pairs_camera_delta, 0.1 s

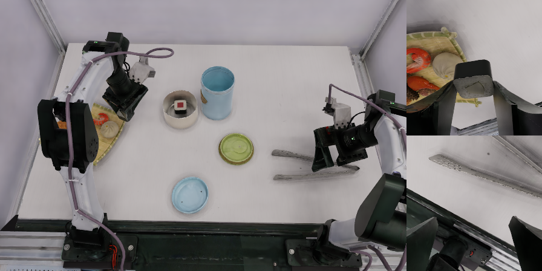R 340 75 896, -39 29 87, 89 -14 44, 87. L -237 -76 1003, 13 39 91, 79 51 -33, 41. Camera 945, 0 -50 -87

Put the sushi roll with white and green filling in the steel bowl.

R: position x=+0 y=+0 z=+0 | L: position x=+35 y=-12 z=-3 rotation rx=-1.0 ry=-4.6 rz=-10.1 grip=-6
